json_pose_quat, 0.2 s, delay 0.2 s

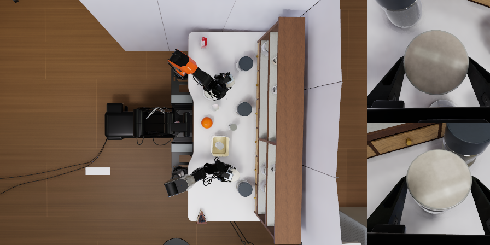R 320 -301 111, 82 -29 -49, -33 -94 0, 77. L 282 258 110, 66 24 -71, 35 -94 1, 78. Camera 10 55 2001, 1 -3 -100, 100 2 1
{"right": {"position": [0.320, -0.301, 0.111], "rotation": [0.085, 0.852, -0.143, 0.496], "gripper": 0.077}, "left": {"position": [0.282, 0.258, 0.110], "rotation": [0.064, -0.909, -0.168, -0.377], "gripper": 0.078}}

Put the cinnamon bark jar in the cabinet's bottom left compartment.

{"right": {"position": [0.321, -0.302, 0.107], "rotation": [0.088, 0.853, -0.144, 0.494], "gripper": 0.064}, "left": {"position": [0.283, 0.260, 0.106], "rotation": [0.071, -0.909, -0.166, -0.375], "gripper": 0.064}}
